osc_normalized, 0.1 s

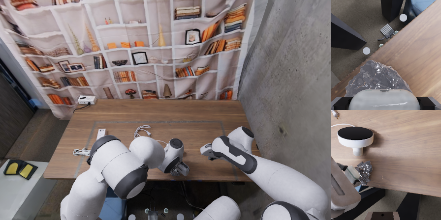R 339 -332 224, 0 42 -91, 0 -91 -42, 0. L 356 -130 73, 0 -1 -100, 66 76 0, 60. Camera -130 -68 1141, 67 0 -74, 0 -100 0

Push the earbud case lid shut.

[0.000, 0.000, 0.000, 0.000, 0.000, 0.000, 1.00, 0.000, 0.000, 0.000, 0.000, 0.000, 0.000, -0.46]
